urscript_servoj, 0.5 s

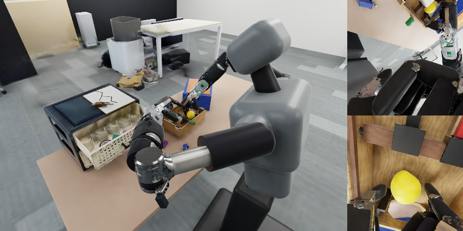R joints -118 -42 129 -86 -57 38 8, 399 -157 36, -11 -16 -98, 98 14 -13, 58, tips 23 5 163, 10 75 151, -2 34 79, -16 33 80, -26 24 71. L joints -72 74 -60 -108 35 -17 -16, 298 92 241, -25 -78 -57, 66 -57 49, 44, tips -23 13 163, -11 67 149, 2 34 81, 17 33 81, 27 23 72. Camera -56 613 679, 49 -64 -59, -80 -61 0
servoj([-2.0535, -0.7363, 2.2550, -1.4988, -0.9871, 0.6554, 0.1410]) # right
rq_move(112) # right
set_thumb([0.023, 0.005, 0.163]) # right
set_index([0.010, 0.075, 0.151]) # right
set_middle([-0.002, 0.034, 0.079]) # right
set_ring([-0.016, 0.033, 0.080]) # right
set_little([-0.026, 0.024, 0.071]) # right
servoj([-1.2631, 1.2882, -1.0480, -1.8793, 0.6028, -0.3021, -0.2795]) # left
rq_move(146) # left
set_thumb([-0.023, 0.013, 0.163]) # left
set_index([-0.011, 0.067, 0.149]) # left
set_middle([0.002, 0.034, 0.081]) # left
set_ring([0.017, 0.033, 0.081]) # left
set_little([0.027, 0.023, 0.072]) # left

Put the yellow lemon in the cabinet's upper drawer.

rq_move(255) # right
set_thumb([0.023, 0.017, 0.162]) # right
set_index([0.009, 0.063, 0.151]) # right
rq_move(132) # left
set_index([-0.010, 0.066, 0.149]) # left
